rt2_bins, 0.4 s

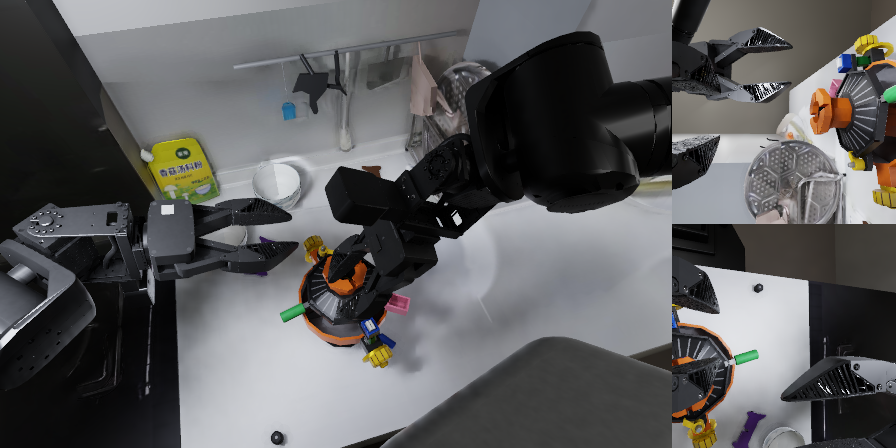R 349 22 273, 2 54 -84, 100 -2 1, 45. L 418 73 355, 0 -97 -26, 100 0 0, 40. Camera 143 81 766, 54 -15 -83, -26 -97 0

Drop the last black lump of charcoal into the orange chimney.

0 97 146 98 138 127 126 129 128 128 128 128 128 128 145
